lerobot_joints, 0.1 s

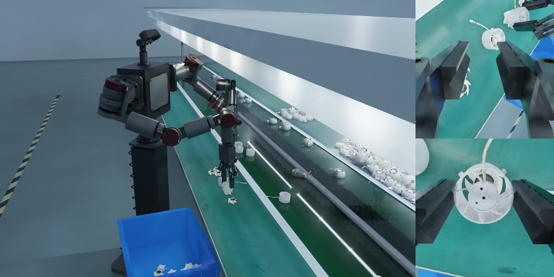R joints 162 -87 -101 -40 17 107 -30, 481 -199 52, 4 1 -100, 79 -61 3, 50. L joints 31 81 -44 -90 -55 77 -71, 426 36 172, 17 -63 -76, -12 -78 62, 25. Camera 934 -1742 871, -32 88 -34, 94 34 0
{"right_j1.pos": 162.1, "right_j2.pos": -87.1, "right_j3.pos": -101.3, "right_j4.pos": -39.9, "right_j5.pos": 16.6, "right_j6.pos": 107.0, "right_j7.pos": -29.7, "right_grip.pos": 61, "left_j1.pos": 31.4, "left_j2.pos": 81.0, "left_j3.pos": -43.6, "left_j4.pos": -90.1, "left_j5.pos": -54.8, "left_j6.pos": 77.4, "left_j7.pos": -70.9, "left_grip.pos": 31}

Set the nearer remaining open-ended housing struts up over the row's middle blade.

{"right_j1.pos": 161.9, "right_j2.pos": -87.1, "right_j3.pos": -101.2, "right_j4.pos": -39.3, "right_j5.pos": 16.7, "right_j6.pos": 106.2, "right_j7.pos": -29.9, "right_grip.pos": 54, "left_j1.pos": 31.4, "left_j2.pos": 81.0, "left_j3.pos": -43.6, "left_j4.pos": -90.1, "left_j5.pos": -54.8, "left_j6.pos": 77.4, "left_j7.pos": -70.9, "left_grip.pos": 32}
